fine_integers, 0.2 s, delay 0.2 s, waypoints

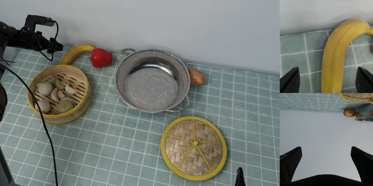R 187 -295 185, 98 3 -22, -3 100 -4, 99. L 553 417 106, 56 -29 -78, -22 -96 20, 57. Camera 23 -18 793, 49 9 -87, 19 -98 0
18731,-29468,18534,-569,17920,-72,9920,55320,41674,10611,27317,-2163,8949,5674

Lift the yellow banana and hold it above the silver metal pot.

18731,-29468,18536,-573,17919,-75,9920,55438,41460,10220,27349,-2171,8817,5572
